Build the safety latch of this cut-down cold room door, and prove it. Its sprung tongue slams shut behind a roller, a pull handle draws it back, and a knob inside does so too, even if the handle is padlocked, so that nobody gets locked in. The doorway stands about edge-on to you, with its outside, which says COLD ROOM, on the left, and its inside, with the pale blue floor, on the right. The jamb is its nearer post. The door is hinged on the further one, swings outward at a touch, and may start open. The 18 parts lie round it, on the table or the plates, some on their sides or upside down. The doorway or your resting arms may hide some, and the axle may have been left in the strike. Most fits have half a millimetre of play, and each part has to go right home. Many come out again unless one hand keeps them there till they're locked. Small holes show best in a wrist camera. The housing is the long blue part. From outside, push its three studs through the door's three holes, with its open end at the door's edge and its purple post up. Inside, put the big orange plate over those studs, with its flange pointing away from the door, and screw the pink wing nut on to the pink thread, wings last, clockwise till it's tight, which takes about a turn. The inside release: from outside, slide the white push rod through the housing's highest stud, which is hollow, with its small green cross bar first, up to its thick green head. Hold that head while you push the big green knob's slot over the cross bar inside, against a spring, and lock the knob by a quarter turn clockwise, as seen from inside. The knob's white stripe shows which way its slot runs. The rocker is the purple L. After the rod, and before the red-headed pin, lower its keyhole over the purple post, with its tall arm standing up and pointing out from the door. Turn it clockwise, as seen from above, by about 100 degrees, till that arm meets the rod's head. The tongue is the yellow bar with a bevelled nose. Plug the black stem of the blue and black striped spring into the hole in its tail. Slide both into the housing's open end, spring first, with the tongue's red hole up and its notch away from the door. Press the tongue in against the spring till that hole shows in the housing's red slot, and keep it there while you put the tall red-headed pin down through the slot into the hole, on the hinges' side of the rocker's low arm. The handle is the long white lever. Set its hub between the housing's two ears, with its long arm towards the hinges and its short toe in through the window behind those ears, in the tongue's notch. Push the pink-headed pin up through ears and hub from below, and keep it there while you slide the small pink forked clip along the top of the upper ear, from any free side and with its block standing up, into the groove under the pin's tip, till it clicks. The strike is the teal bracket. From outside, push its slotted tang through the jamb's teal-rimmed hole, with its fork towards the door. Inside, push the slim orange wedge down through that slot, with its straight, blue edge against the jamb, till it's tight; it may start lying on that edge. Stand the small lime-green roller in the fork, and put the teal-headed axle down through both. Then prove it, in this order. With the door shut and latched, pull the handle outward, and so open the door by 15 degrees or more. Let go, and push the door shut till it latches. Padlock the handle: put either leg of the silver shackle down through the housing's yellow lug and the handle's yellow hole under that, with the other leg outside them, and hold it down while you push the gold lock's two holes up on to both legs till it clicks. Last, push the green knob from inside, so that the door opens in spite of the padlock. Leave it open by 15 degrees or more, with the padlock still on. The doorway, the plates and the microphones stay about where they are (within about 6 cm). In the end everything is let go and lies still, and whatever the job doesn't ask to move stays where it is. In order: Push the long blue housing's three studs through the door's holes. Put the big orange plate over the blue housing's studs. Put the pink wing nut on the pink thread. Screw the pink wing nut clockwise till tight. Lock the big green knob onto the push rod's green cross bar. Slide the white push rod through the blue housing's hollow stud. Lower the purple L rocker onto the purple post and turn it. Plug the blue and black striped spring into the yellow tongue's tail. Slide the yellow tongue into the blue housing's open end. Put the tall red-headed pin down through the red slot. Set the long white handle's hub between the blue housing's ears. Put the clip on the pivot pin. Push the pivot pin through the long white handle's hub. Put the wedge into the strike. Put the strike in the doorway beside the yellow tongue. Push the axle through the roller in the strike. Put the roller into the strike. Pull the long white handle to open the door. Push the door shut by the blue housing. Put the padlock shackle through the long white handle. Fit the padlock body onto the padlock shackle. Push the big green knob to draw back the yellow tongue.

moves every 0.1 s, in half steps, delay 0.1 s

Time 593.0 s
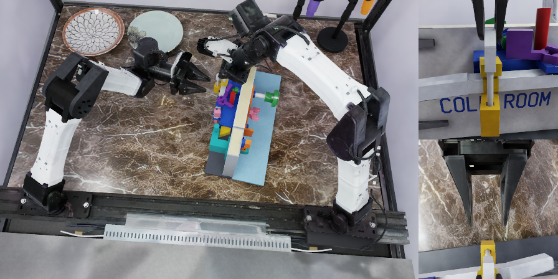C567 R514685376453587516532500595008 L507703378595500469469499405037

R500506496
R500506496 L500500500500500500500
R500506496
R498506496
R498506496
R498506496
R500506496
R500504498
R500506498
R498506496
R498504496
R498506496
R500506496
R498504496
R498506496
R498504496
R500506496
R500502498498500500493
R502498500
R500500498500500500522
R500500498500500500522
R498498498500500500519
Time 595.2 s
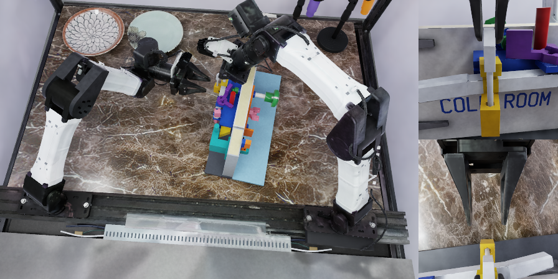C567 R515687376456588516532499595019 L507703378595500469469499405037

R490476496502498510500
R492474494500498510500
R492476492500498510500
R492476492500496510500
R492478492500498508500
R497466488498498506500
R501454482494498504500
R503436486496498504500
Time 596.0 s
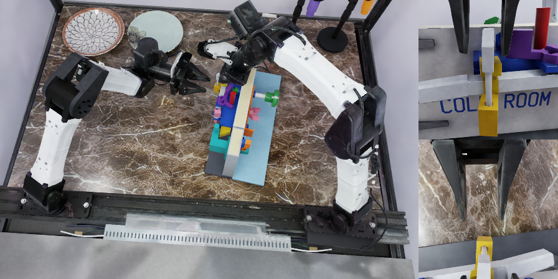C567 R516688376458589515533499594028 L507703378595500469469499405037

R502424492500498506500
R498424502506498510500
R500432508507498512500
R498452510506498510500
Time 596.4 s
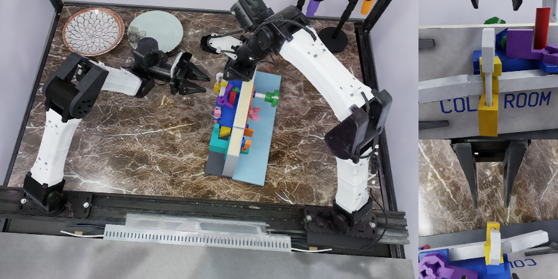C567 R518679373459590514533501595028 L507703378595500469469499405037

R493464514507498512500
R487476515507498512500
R481478515507498512500
R481478517509498512500
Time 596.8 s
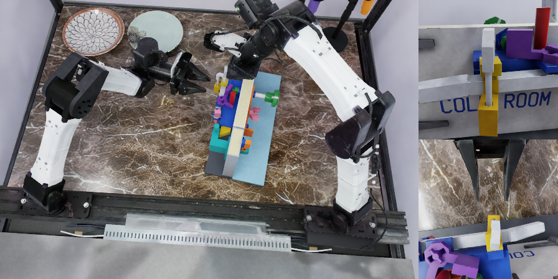C567 R520676372459590513533501595028 L507703378595500469469499405037

R481478519509498512500
R481480519509498512500
R483482519508500510500
R489490515506500506500
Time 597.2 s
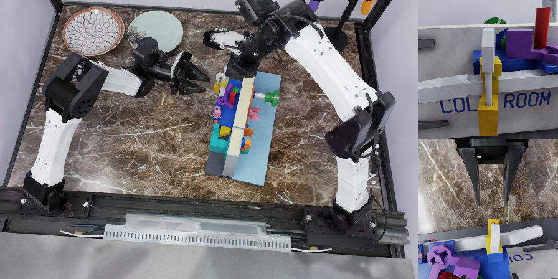C567 R519674373456589514532501595028 L507703378595500469469499405037

R493496510
R496500506
hold
hold
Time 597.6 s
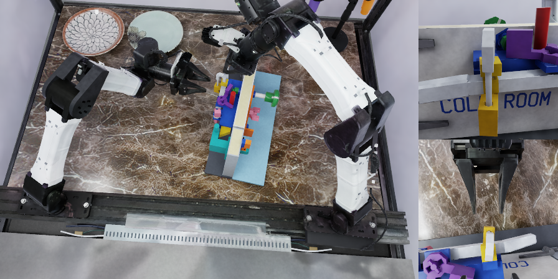C567 R517674374455588516532500595028 L507703378595500469469499405037

hold
hold
R521488483500506510472 L477490483500498500500
R540476466501510520472 L454482466502496498500
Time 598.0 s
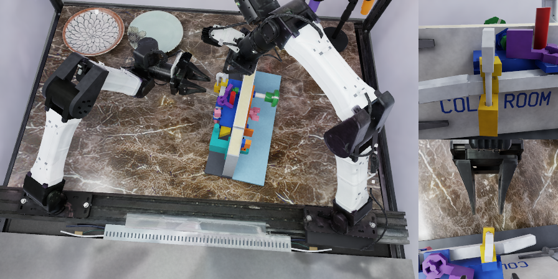C567 R517674375454588516532500595021 L507703377595500469469499405037

R558464451501514528486 L438468453504494498500
R560430449510516538500 L436434455514492491500
R548416454514514545500 L438416453519492489500
R538434454512512543500 L442424455519494489500
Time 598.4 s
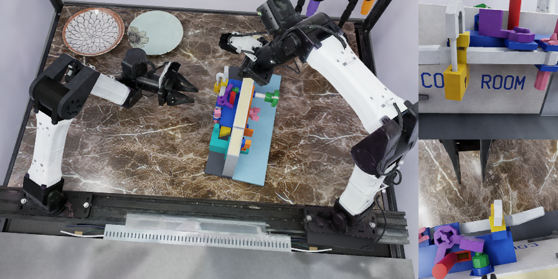C567 R527672368448583518537504593000 L497705370596502472473492404037

R534456460508512540500 L442438453514492491500
R530472466504510538500 L440448453512492493500
R529478471504510536500 L440452451510492494500
R527480475504510538500 L440446453512490493500
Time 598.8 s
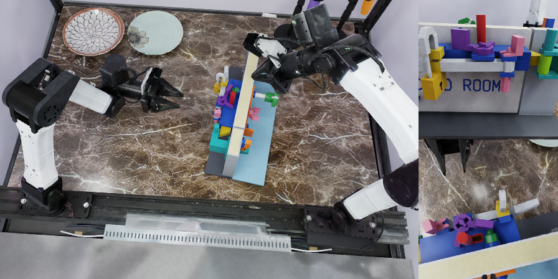C567 R534667362435572525542506591000 L487700362597501477477493403037

R525480477506508538500 L440446451512490493500
R521482479508506538500 L442452453512490495500
R521482481510506538500 L440452453510488496500
R521484479510504538500 L438456453510488496500
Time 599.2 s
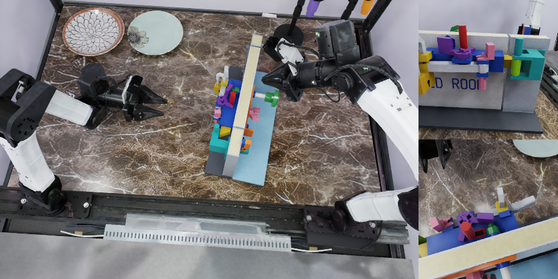C567 R540666360427561530545511588000 L476694353598501482482495402037

R523484477510504538500 L440462453508488498500
R529482475514502541500 L460470470508492498500
R537484470516502545500 L483480485506496498500
R542484466520500547500 L498492496
